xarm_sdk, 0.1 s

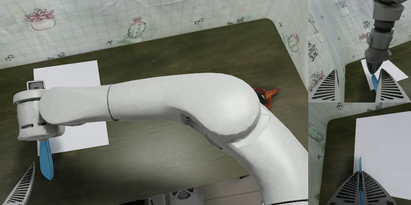R 492 200 57, 24 25 -94, 9 -97 -24, 4. L 367 252 201, 94 -2 -35, -12 -95 -29, 119. Camera 194 -65 886, 37 -6 -93, -16 -99 0
right.set_servo_cartesian([492.4, 200.0, 57.2, -165.6, -14.8, 1.3])
right.set_gripper_position(30)
left.set_servo_cartesian([367.2, 251.7, 201.1, -140.2, -63.3, -44.1])
left.set_gripper_position(841)

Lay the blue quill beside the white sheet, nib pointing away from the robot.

right.set_servo_cartesian([490.2, 227.1, 55.5, -164.5, -14.3, 0.0])
right.set_gripper_position(0)
